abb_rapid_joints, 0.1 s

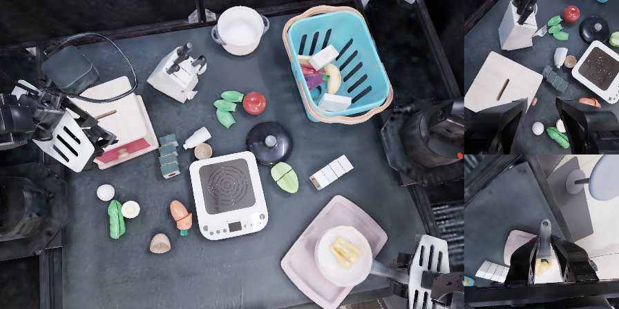R joints 56 1 35 -1 52 -95, -264 -293 60, -3 1 -100, -88 47 3, 20. L joints 5 -31 34 14 65 -37, 74 205 232, 25 -35 -90, -78 -63 2, 37. Camera -124 20 702, 24 -5 -97, -17 -99 1
T_ROB_R: MoveAbsJ [56.0,0.9,34.6,-0.5,52.0,-94.9], vmax, fine, tool0;
T_ROB_R: g_MoveTo 19.6;
T_ROB_L: MoveAbsJ [5.4,-30.9,34.2,14.1,64.8,-37.4], vmax, fine, tool0;
T_ROB_L: g_MoveTo 36.8;

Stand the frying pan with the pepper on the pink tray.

T_ROB_R: MoveAbsJ [55.7,4.8,36.8,-0.8,47.3,-95.0], vmax, fine, tool0;
T_ROB_R: g_MoveTo 0.0;
T_ROB_L: g_MoveTo 35.5;
